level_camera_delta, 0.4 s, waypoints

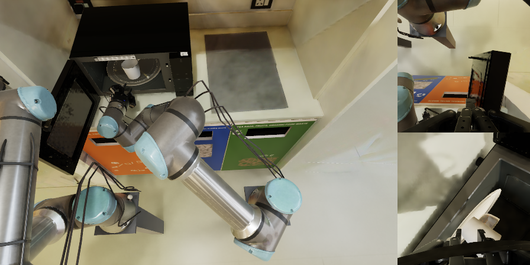R -362 814 672, -2 36 93, -63 -73 27, 30. L -529 632 356, 0 100 8, -100 0 -7, 0. Camera 921, -1 88 47, 100 2 0

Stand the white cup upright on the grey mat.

R519475530498461418550 L500500500500500500499
